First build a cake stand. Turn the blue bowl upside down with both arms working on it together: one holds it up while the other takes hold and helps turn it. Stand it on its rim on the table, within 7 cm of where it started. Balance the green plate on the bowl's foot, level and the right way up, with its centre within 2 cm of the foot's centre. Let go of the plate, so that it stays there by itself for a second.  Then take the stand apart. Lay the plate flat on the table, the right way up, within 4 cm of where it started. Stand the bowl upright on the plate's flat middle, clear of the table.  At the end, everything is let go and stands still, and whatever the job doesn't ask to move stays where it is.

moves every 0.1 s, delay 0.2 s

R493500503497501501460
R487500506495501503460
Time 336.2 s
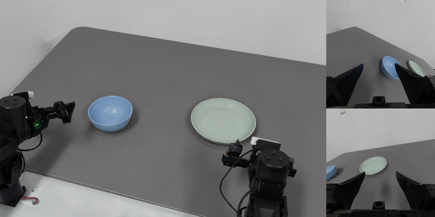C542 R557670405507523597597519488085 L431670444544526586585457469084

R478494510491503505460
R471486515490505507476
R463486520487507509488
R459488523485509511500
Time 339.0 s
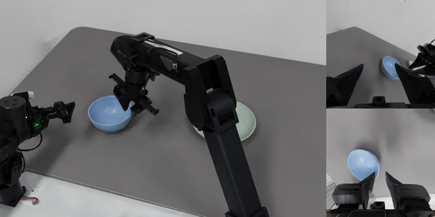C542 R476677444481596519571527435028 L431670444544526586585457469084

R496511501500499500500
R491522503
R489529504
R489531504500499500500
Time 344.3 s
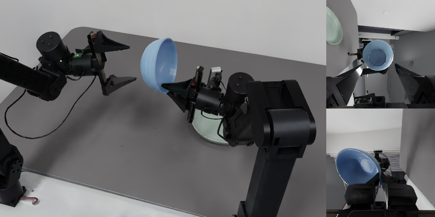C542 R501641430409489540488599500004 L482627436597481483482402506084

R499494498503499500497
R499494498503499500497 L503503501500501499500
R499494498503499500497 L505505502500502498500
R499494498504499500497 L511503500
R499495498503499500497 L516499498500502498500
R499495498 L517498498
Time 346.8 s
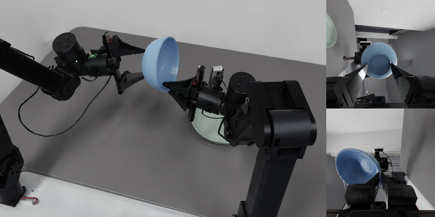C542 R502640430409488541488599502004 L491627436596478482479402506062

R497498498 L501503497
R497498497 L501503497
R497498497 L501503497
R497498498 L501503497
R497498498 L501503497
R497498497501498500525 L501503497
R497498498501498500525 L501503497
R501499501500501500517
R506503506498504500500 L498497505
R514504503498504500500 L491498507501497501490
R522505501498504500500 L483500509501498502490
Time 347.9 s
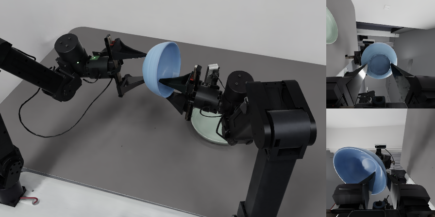C542 R499638428407487535488599504027 L492628434596480479481402507062

R529509497496505499500 L482505508503499506490
R532512496494507498500 L484509506503500510490
R530513497492510496500 L487512505504501512490
R526517499488512495500 L489512505505501512490
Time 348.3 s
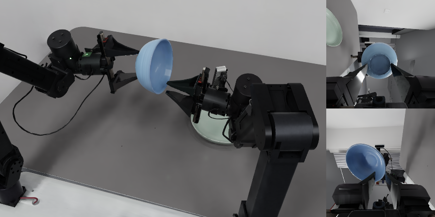C542 R506639426408489537489599504027 L486628437597485481485401504062

R522521501486513494500 L490512504505500513490
R521523503486513493500 L490512504505500513490
R521524503486514492500 L491513503505501513490
R521525503485515492500 L491514503506501514490
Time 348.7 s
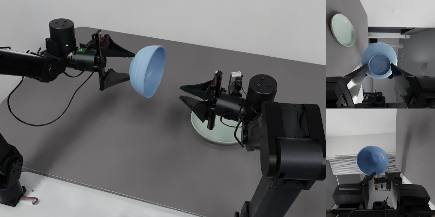C542 R513641424411498546496600496027 L482632440598501481501400499062

R521523504485516491500 L489516504507501517490
R521523503486516490500 L488518505508500519490
R521523502486516490500 L487521504508500521490
R521524502485516490500 L487520505509501522490
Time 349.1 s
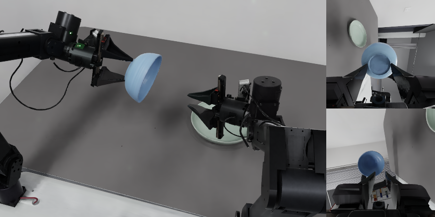C542 R518647423419514557503598481027 L480637442596522482521403491062

R522523502485516490500 L487519506509501523490
R522522500486516490500 L487519505509501523490
R522522499486515490500 L487519505509501523490
R522522499486515490500 L487519506509501523490
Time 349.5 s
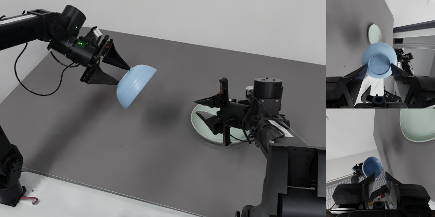C542 R523652423431531566510593466027 L476644445585551486548414480061

R522523499486516490500 L487518507509500523490
R523522498486516489500 L487517507509500523490
R523522498486516489500 L487518508508499523490
R524521497485516490500 L487519508508499523490
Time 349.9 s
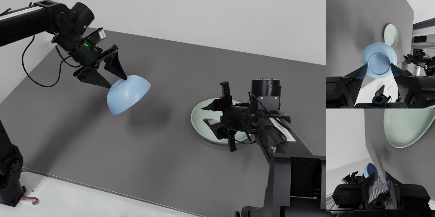C542 R528658422445548569514586451027 L472652447566575493571436470061

R524522496485516490500 L487521509509499523490
R524523496485516490500 L487522509509499523490
R524524496485516489500 L486526510509499522490
R524523496486516489500 L486529510509498522490
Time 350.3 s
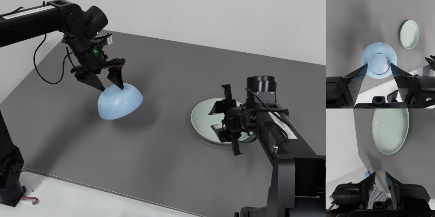C542 R533663422461563567514577437027 L468660449540592503586463463061

R525524496486516489500 L488535509508498519490
R525525496486516489500 L491538508507498516490
R524526496486516490500 L495532506504498509490
R524525497487515490500 L498524505503498503490
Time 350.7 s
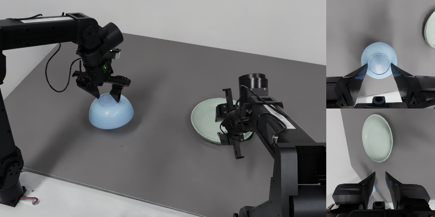C542 R538670422478576562512565425027 L463673451515598512591491459061

R522526499488513491500 L500514504502498500490
R520526500490512491500 L500509503
R516524501493509493500 L500507503
R514520503496507495500 L499506502
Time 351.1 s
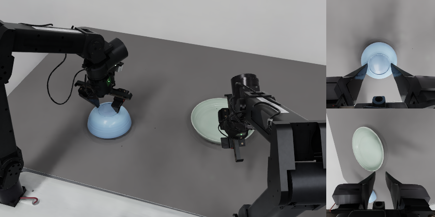C542 R543678422492585553507553416027 L463682452510598515591497459061

R512514500497505496500 L499504502
R512510496497505496500 L499503502
R512508494496504496500 L498503501500498501524
R512508493496504496500 L498503501500498501524
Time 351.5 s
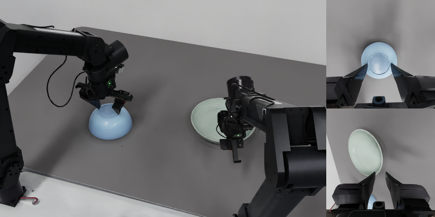C542 R544682425496586551506552415027 L463684453510598515591497459061

R512508493496504497500 L498502500500498501516
R512508493496504497500 L498501501
R511508493496504497500 L498501500
R510508493496504497500
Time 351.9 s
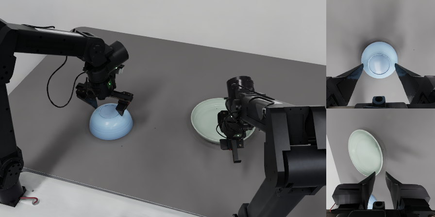C542 R544682425496586551505551414027 L463684453510598515591497460084

R510507493497504497500
R511507493497504497500
R511507493497504496500
R511508492496504496500 L499491501
R511508492496504497500 L499483501
R512508492496504497500 L500482500
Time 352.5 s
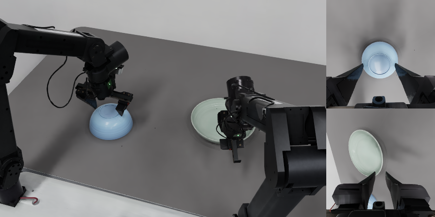C542 R544682425496586552505552415027 L463684453509598516592498461084

R512508492496504497500 L499486499
R511508492496503497500 L499493499
R511508492496503497500 L499497499
R510508492496503497500 L500498499
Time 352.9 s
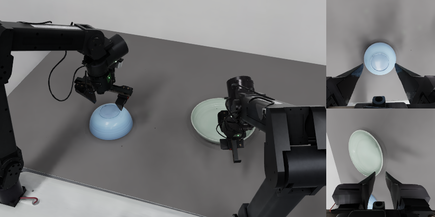C542 R544682425496586552505552415027 L463679453509598516592498461084

R510508492496504497500 L500498500
R510508492496504497500
R511508492496503497500
R511508492496504497500
R511508492496504497500
R511508492496503497500
R511508492496503497500
R510508492496503497500
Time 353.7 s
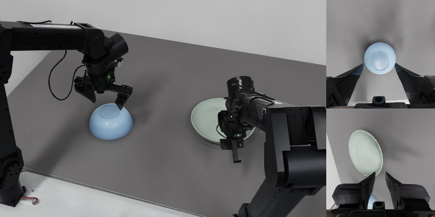C542 R544682425496586552505552415027 L462679453509598515592498461084

R510508492496503497500
R510508492496504497500
R515513495496504497500 L498490500
R521518498496503496500 L495480501
R519525502496503497500 L484471503
R514529504497503497500 L473470504
R509529504497503497500 L463470505
R510526504497503497500 L458471505
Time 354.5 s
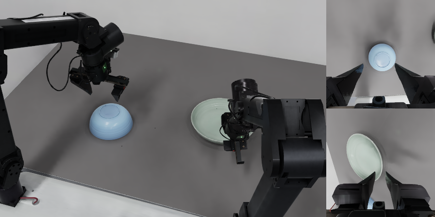C542 R547687428497586551505551414027 L459670455509598517593498462084

R510521502497503497500 L459475505498502500500
R510518499497503497500 L465479504498503500500
R510514495497503497472 L474484502498503499500
R510511493496503497472 L480487501498503499500
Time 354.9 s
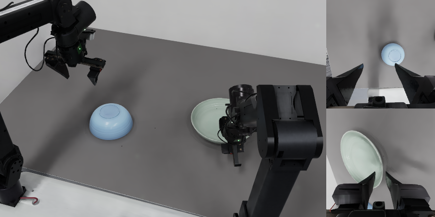C542 R547693431496586551505551414027 L443659458509598517593498464084

R511509491496503497486 L490494500
R511507492496503497500 L498499499
R511507493497504497500 L502501498
R511507493497503497500 L502501499
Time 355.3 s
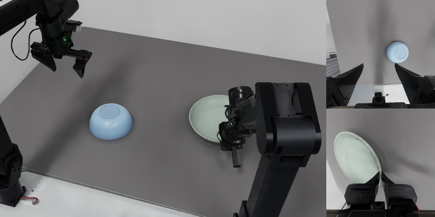C542 R546695432496586551505551414004 L436654459509598516593498462084

R511497494497503497496 L502501499
R511487494497504497496
R505473495498502497496
R499465496498501497496
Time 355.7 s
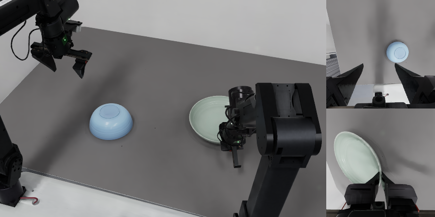C542 R547694431496586550505550414004 L436654459509598516593498462084

R480467496497496497496
R466472497496493497496
R454482497496490497496
R453490499497490496496
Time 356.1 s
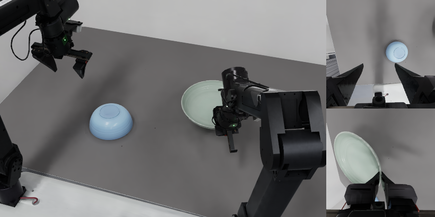C542 R538679433492586551512552415004 L437654459510598515592497461084

R452495500497490495497
R452495503498490495497
R451494505499490496497
R451495505499489496497
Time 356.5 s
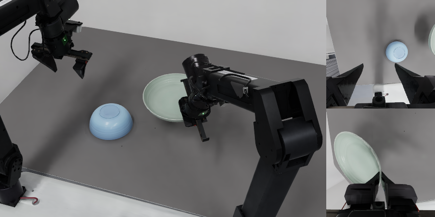C542 R514673434482586547529551419004 L437654459510598515592497461084

R452497506499489495497
R453499506499489495497
R462504506499491495497
R469508506499493495497
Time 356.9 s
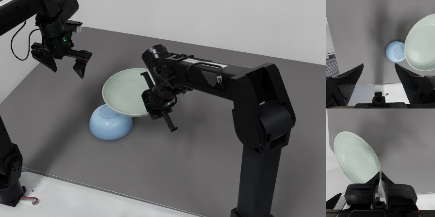C542 R489669436473586543544551426004 L437654459510598515592497461084

R484515505499496495497
R495519504499498496497
R505514506500501496497
R508509506500503497497
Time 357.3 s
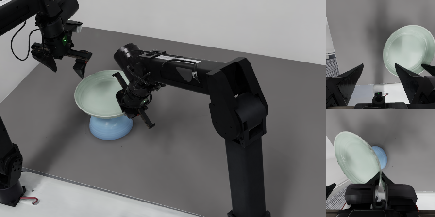C542 R474671437469587539554550432004 L437654459510598515592497461084

R510507505500503496496
R511507505500503496497
R511507505500503496497
R511506505500503496497
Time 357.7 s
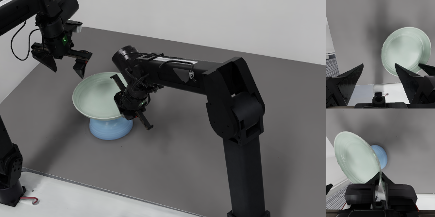C542 R473672437468587538554550433004 L437654459510598515592497461084

R511506505500503496497
R511506505500503496496
R511506505500503496497
R511506505500503496497
R510505504500503497496
R507503502
R504502501
R503503500
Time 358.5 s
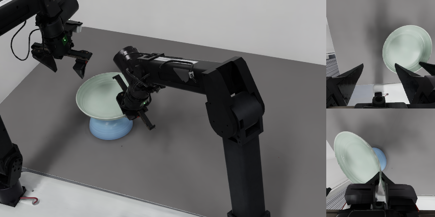C542 R474673438471587539554549432004 L437654459510598515592497461084

R503502500
R503502500
R503503500
R503503500
R503502500
R503502500
R503503500
R503503500
R504507499498500498497
R504511498496500498497
R505513497494500498497
R504511497494499498497
R502508498495499499497
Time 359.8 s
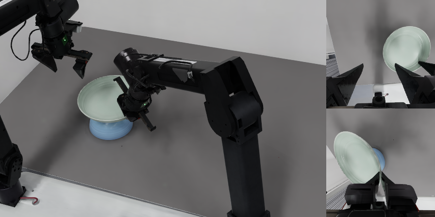C542 R475676438472589537555546430004 L437654459510598515592497461084

R502507498496499499497
R502505498
R502504499
R501502499499500500525
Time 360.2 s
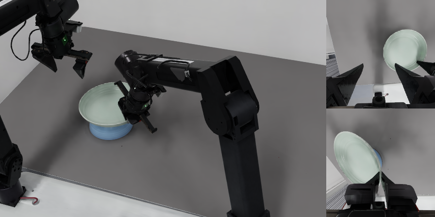C542 R476679437473591532556542429004 L437654459510598515592497461084

R501502500499500500525
R502503499499500500517
R502503499
R503503499
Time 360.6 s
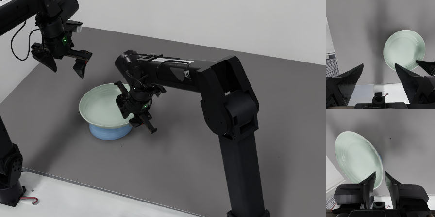C542 R475679437472591532556542429026 L437654459510598515592497461084

R503503498
R503503498
R503503498
R503503498
R505496496
R507489494
R507485493
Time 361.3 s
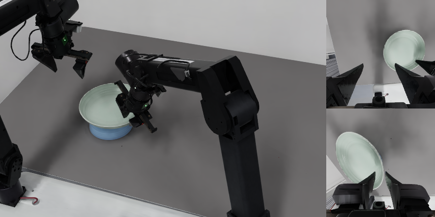C542 R476679437472591531556542429027 L437654459510598515592497461084

R505485495
R504490496
R503492497
R502495498
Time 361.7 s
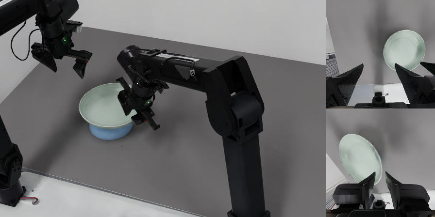C542 R477674435472591531556541429027 L437654459510598515592497461084

R502497499
R501499499
R501499499
R501498499
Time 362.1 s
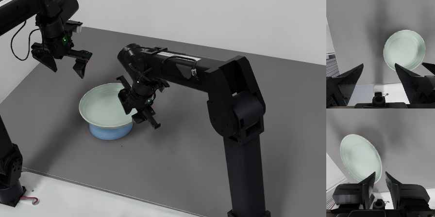C542 R478673435472591531557541429027 L437654459510598515592497461084

R501499499
R501499499
R501499499
R501499499
R501498499
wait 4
R500508502502501500500
R499516504505502501500
R497521506507502501500
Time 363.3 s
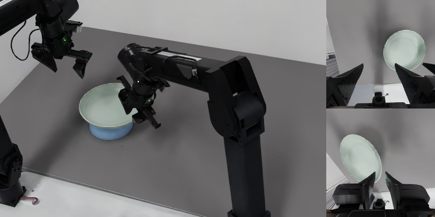C542 R478673435472591531557541429027 L437654459510598515592497461084

R496520507508502502500
R495515508506502502500
R496511507503501501500
R497507505502501500473
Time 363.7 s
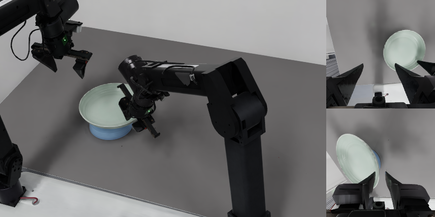C542 R477680436472588537555547431027 L437654459510598515592497461084

R500506501500501499473
R501504500500501499486
R501504500
R501505500
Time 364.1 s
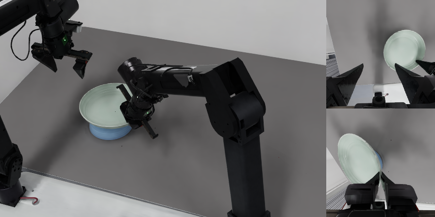C542 R476681437471587539554549432004 L437654459510598515592497461084

R501505500
R502496500
R503487500
R516481499500505499497
R528476501501508500497
R545484501502513500497
